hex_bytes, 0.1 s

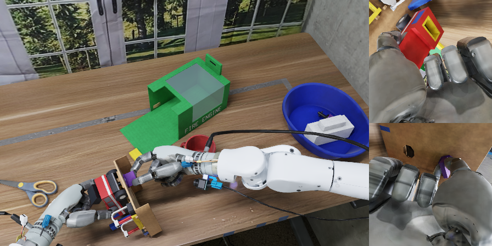R -123 693 362, -77 31 -56, 33 -55 -77, 6, tips -52 -153 229, -49 -167 230, -23 -143 136, -2 -144 133, 17 -151 126. L -181 752 331, 75 65 14, -39 26 88, 47, tips -80 138 221, -88 205 222, -45 148 126, -24 150 123, -4 157 116. Camera 852, 0 79 61, 100 0 0

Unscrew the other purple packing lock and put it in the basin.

800800800867800737FFF800800800800800800800800800800800800800800800800800800800800800F30800800800800800800800800800800800800800800800
